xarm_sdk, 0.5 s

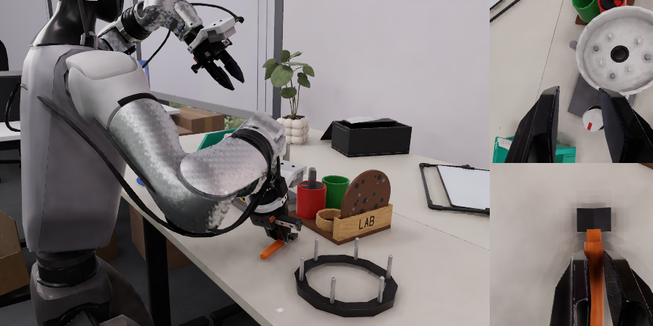R 252 -160 15, 44 20 -87, 42 -91 0, 12. L 307 89 242, 49 -41 -77, -87 -32 -38, 28. Camera -116 -660 327, 49 82 -29, 86 -51 0
right.set_servo_cartesian([251.5, -159.7, 15.4, -180.0, -29.1, 24.8])
right.set_gripper_position(122)
left.set_servo_cartesian([306.9, 88.9, 241.8, -153.6, -31.1, -84.1])
left.set_gripper_position(287)

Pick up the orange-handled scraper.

right.set_servo_cartesian([278.3, -151.7, 60.9, -175.7, -30.3, 26.6])
right.set_gripper_position(0)
left.set_servo_cartesian([303.8, 86.1, 240.7, -140.4, -27.6, -96.4])
left.set_gripper_position(295)
